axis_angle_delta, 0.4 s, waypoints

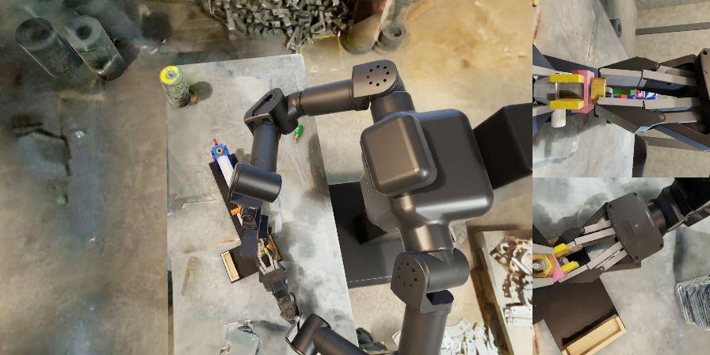R 369 81 156, -6 39 -92, 98 -15 -13, 22. L 363 109 91, 28 -94 -20, -96 -29 -1, 26. Camera 364 209 1220, -4 -31 -95, -99 12 0

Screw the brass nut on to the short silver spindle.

right position: 0.2 -0.1 0.2; rotation: -0.09 0.30 -0.95 13.1; gripper: 0.0
left position: 0.0 -0.2 0.3; rotation: -0.89 -0.46 0.01 0.7; gripper: 0.0
